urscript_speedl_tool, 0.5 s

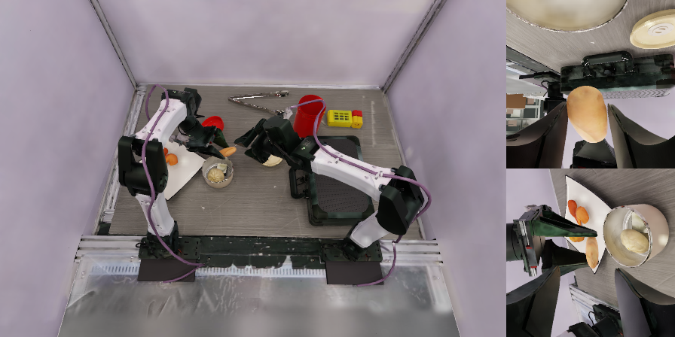R -16 764 485, -56 57 60, 57 79 -21, 51. L -95 819 496, 45 88 -15, 33 0 94, 36. Camera 981, 1 88 47, 100 -1 0

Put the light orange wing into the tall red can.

speedl(in_tool([-0.024, 0.003, 0.050, 0.00, -0.08, -0.02]), a=5) # right
rq_move(108) # right
speedl(in_tool([-0.002, 0.002, -0.001, -0.01, -0.01, 0.00]), a=5) # left
rq_move(203) # left
